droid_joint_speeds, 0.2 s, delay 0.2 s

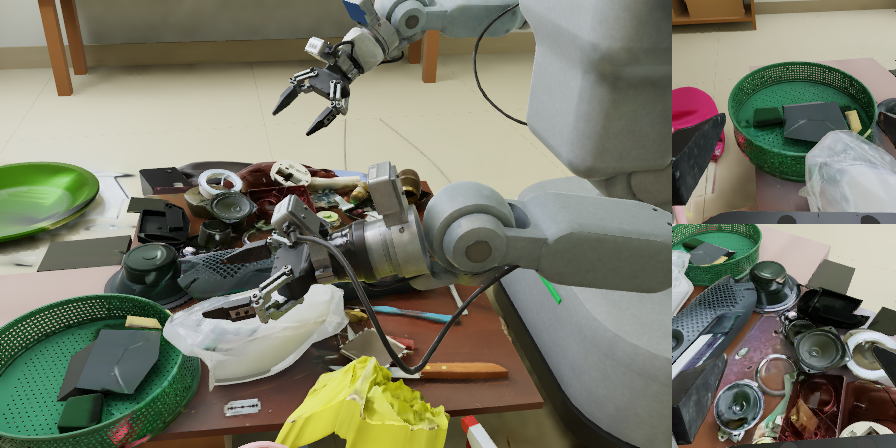R joints -95 47 47 127 30 -36 -22, 420 -246 197, 73 39 -57, 51 -86 7, 101. L joints 79 -78 -31 -115 -10 26 6, 532 202 177, 94 -17 -30, -17 -99 2, 101. Camera 465 834 613, -10 -86 -49, -99 12 0

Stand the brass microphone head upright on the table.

[-0.61, -0.59, 0.49, 0.00, 0.42, 0.15, -0.09, 0.00, 0.00, 0.00, 0.00, 0.00, 0.00, 0.00, 0.00, 0.00]
